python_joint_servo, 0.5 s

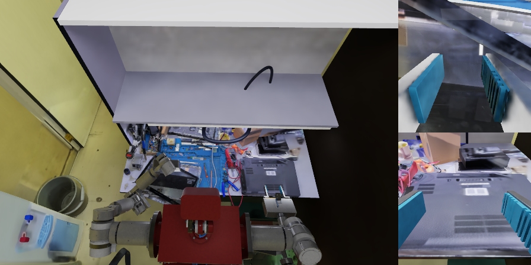R joints 46 -93 81 122 -33 -13 -153, 280 -388 122, 92 1 -39, 0 -100 -1, 74. L joints -113 -95 140 -101 -7 113 -52, 404 199 44, 17 0 -99, 0 -100 0, 34. Camera -91 -9 1328, 51 3 -86, 3 -100 -1
right.servo_j([0.810, -1.626, 1.408, 2.126, -0.576, -0.235, -2.678])
right.gripper.move(0.074)
left.servo_j([-1.967, -1.664, 2.436, -1.760, -0.123, 1.965, -0.907])
left.gripper.move(0.034)

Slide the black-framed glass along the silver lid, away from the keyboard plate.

left.servo_j([-1.974, -1.643, 2.456, -1.753, -0.147, 1.949, -0.928])
